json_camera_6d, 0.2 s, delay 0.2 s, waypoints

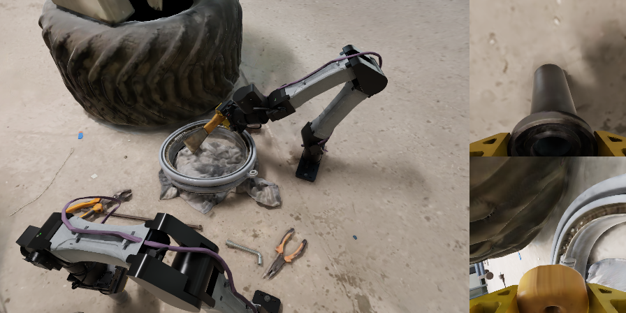R -46 -140 980, -71 -7 70, 43 75 51, 35. L -299 298 662, 4 66 75, 99 8 -13, 47. Camera 799, 0 -65 -76
{"right": {"position": [-0.046, -0.140, 0.980], "rotation": [0.562, -0.659, 0.499, 0.427, 0.748, 0.508], "gripper": 0.035}, "left": {"position": [-0.299, 0.298, 0.662], "rotation": [0.144, -0.747, 0.649, 0.989, 0.080, -0.126], "gripper": 0.047}}

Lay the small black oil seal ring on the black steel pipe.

{"right": {"position": [-0.067, -0.152, 0.944], "rotation": [0.569, -0.601, 0.561, 0.266, 0.780, 0.566], "gripper": 0.000}, "left": {"position": [-0.299, 0.299, 0.654], "rotation": [0.133, -0.749, 0.649, 0.991, 0.095, -0.095], "gripper": 0.002}}
